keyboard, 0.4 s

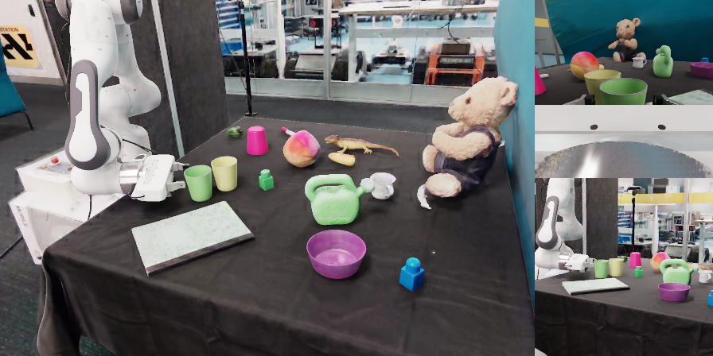R -260 465 930, 100 4 7, 6 2 -100, 79. Camera 538, -3 46 89, 100 7 0

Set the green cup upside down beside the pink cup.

> d17 f9 w1
